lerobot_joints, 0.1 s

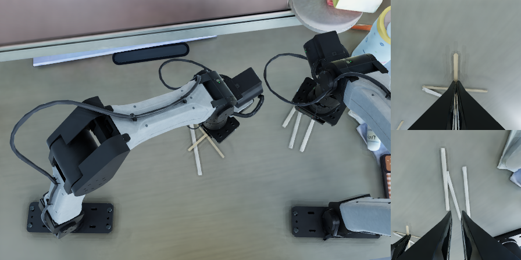R joints 15 86 57 -58 2 47, 251 -247 74, 6 -2 -100, -52 -85 -2, 19. L joints -57 121 89 -55 0 -10, 223 -28 27, 3 -4 -100, -73 -69 0, 4. Camera 1 -1 856, 25 2 -97, 2 -100 -2
{"right_j1.pos": 15.1, "right_j2.pos": 86.4, "right_j3.pos": 57.0, "right_j4.pos": -57.7, "right_j5.pos": 1.7, "right_j6.pos": 46.6, "right_grip.pos": 20, "left_j1.pos": -56.6, "left_j2.pos": 120.5, "left_j3.pos": 88.6, "left_j4.pos": -55.5, "left_j5.pos": -0.1, "left_j6.pos": -9.8, "left_grip.pos": 4}

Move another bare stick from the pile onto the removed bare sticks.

{"right_j1.pos": 15.1, "right_j2.pos": 86.4, "right_j3.pos": 57.0, "right_j4.pos": -57.7, "right_j5.pos": 1.7, "right_j6.pos": 46.6, "right_grip.pos": 20, "left_j1.pos": -56.4, "left_j2.pos": 117.7, "left_j3.pos": 88.8, "left_j4.pos": -56.0, "left_j5.pos": -0.1, "left_j6.pos": -9.6, "left_grip.pos": 0}
